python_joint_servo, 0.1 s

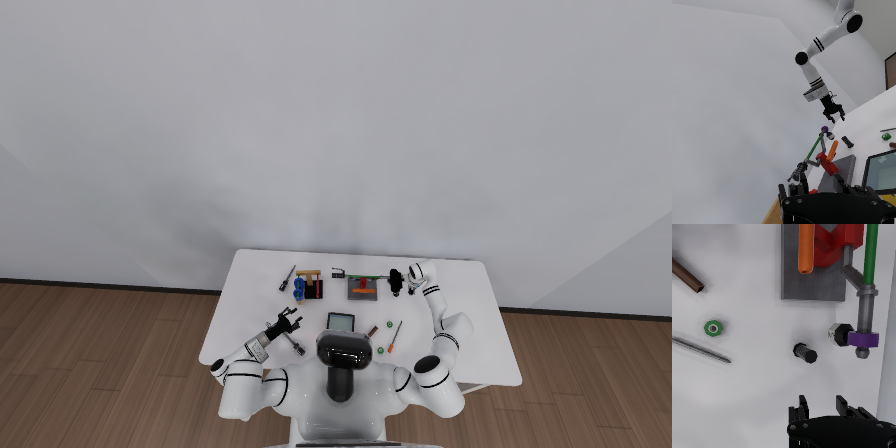R joints 40 92 -95 -67 35 86 -69, 444 -344 128, 25 -13 -96, 96 -5 26, 40. L joints -3 -126 30 49 -83 -110 166, 290 168 204, 61 -79 1, -58 -46 -67, 36. Camera -102 11 1281, 63 -1 -78, -1 -100 0
right.servo_j([0.694, 1.611, -1.664, -1.175, 0.609, 1.493, -1.213])
right.gripper.move(0.040)
left.servo_j([-0.050, -2.191, 0.527, 0.851, -1.443, -1.920, 2.896])
left.gripper.move(0.036)

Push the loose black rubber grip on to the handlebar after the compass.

right.servo_j([0.616, 1.645, -1.782, -1.397, 0.497, 1.544, -1.170])
right.gripper.move(0.045)
left.gripper.move(0.035)
